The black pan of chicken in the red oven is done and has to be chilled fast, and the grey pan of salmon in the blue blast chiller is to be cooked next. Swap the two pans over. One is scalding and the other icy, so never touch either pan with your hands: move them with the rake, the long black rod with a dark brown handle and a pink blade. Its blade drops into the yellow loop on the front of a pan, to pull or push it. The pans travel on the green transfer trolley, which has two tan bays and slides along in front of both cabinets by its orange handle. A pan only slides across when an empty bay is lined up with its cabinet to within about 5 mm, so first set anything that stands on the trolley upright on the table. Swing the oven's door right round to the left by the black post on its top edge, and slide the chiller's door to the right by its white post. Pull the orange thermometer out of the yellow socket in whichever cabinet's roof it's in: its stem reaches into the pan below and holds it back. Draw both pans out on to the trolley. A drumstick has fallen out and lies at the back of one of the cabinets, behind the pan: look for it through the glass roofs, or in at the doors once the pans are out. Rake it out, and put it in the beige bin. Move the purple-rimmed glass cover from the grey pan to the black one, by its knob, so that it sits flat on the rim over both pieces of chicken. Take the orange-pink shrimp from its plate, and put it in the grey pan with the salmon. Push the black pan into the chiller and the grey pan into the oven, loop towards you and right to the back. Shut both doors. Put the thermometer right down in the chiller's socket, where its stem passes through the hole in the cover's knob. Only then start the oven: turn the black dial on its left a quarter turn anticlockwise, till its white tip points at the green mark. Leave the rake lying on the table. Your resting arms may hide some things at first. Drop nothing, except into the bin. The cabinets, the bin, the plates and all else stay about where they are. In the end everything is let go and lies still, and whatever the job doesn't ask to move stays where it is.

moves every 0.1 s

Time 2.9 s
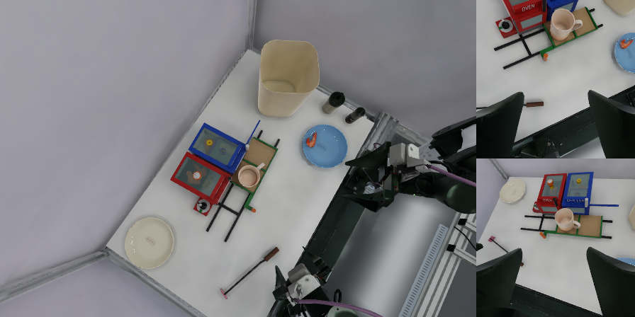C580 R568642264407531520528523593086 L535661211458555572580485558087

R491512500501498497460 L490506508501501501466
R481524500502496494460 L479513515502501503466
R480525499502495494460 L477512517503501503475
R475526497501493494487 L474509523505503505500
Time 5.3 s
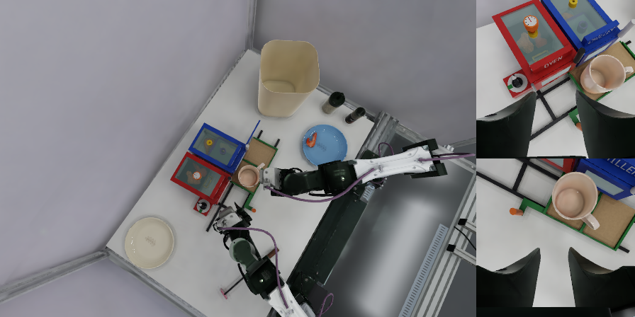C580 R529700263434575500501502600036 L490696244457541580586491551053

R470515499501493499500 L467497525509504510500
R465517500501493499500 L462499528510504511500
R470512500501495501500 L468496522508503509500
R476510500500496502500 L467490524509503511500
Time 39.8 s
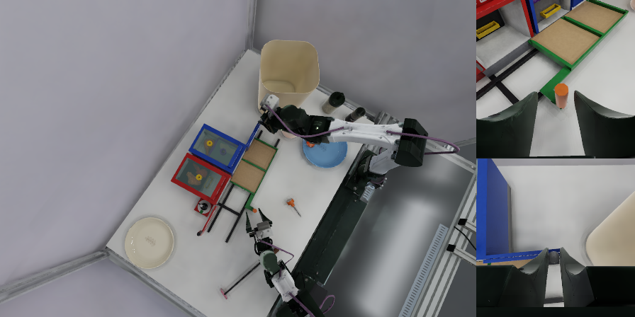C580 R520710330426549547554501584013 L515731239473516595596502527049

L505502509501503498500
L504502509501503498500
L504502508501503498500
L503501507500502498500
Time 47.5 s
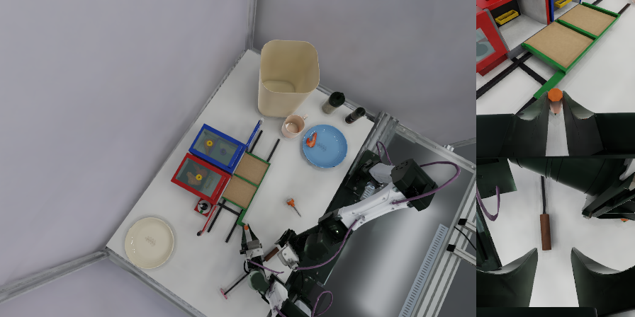C580 R537725200430553452444501583043 L507732224477514596597500523016

R502527487503494496500 L500504499
R501528490504495496500 L500504499
R501528491504495497500 L500504499
R501528491504495497500 L500504499
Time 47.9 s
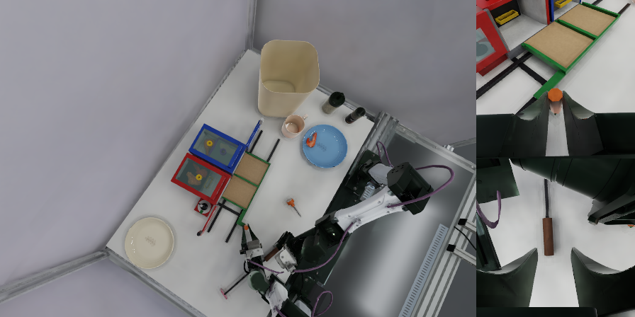C580 R536728198431554451443501582043 L507732224477514596597500523016

R501528492503496497500 L500504499
R501527492503496497500 L500504499
R503525493503496497500 L500504499
R504522494503496497500 L500504499
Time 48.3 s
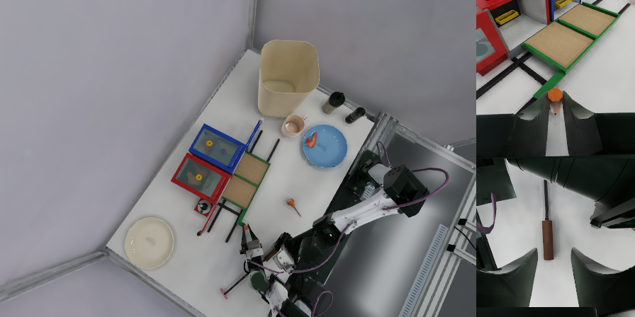C580 R534729197431554451443501582043 L507732224477514596597500523016

R505521495503496497500 L500504499
R506521495503496496500 L500504499
R506521495504496496500 L500504499
R507522496504496496500 L500504499
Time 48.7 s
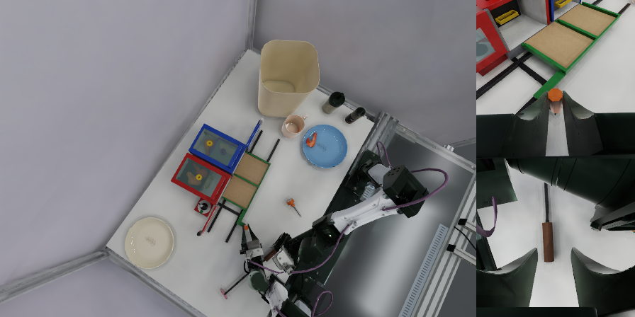C580 R534729197431553451443501582043 L507732224477514596597500523016

R507521497504496496500 L500504499
R507516499503497497500 L500504499
R505508501502498498500 L500504499
R503504502 L500504499
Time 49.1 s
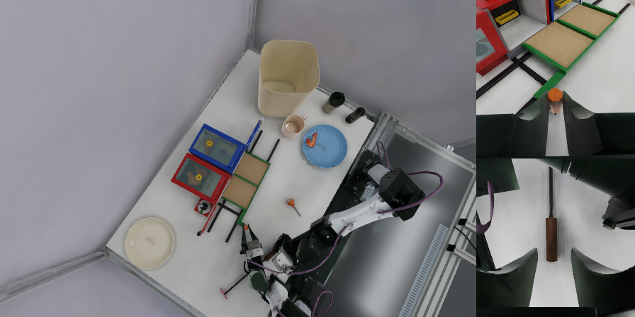C580 R535734195434556450440500580043 L507732224477514596597500523016

R502503503 L500504499
R502503503 L500504499
R502503503 L500504499
R502502502 L500504499
